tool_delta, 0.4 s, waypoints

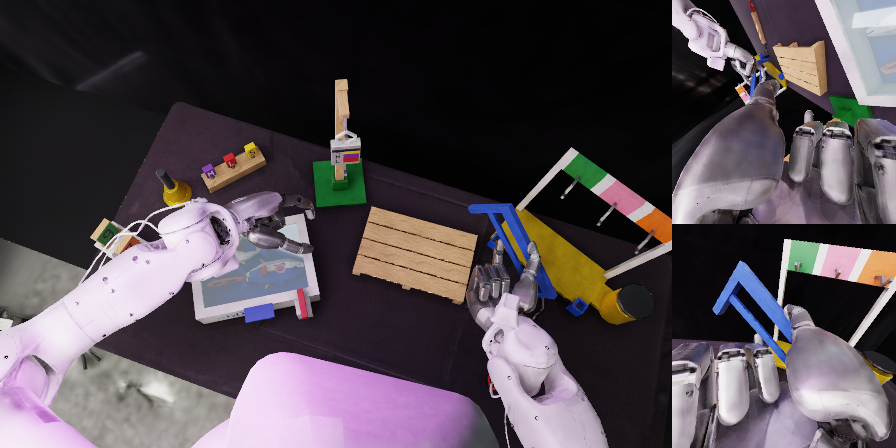R 320 865 266, 20 -26 95, 52 -79 -33, 54, tips -58 -62 199, -55 -129 199, -27 -77 97, -7 -80 91, 11 -88 81. L -57 874 293, 72 66 -23, 1 33 94, 63, tips -57 59 196, -55 133 197, -27 77 97, -6 80 92, 12 87 83. Camera 1032, 0 94 34, 100 0 0

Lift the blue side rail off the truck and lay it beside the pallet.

R514512490471467555456i500500500 L500500500500500500503t500500500i500499500
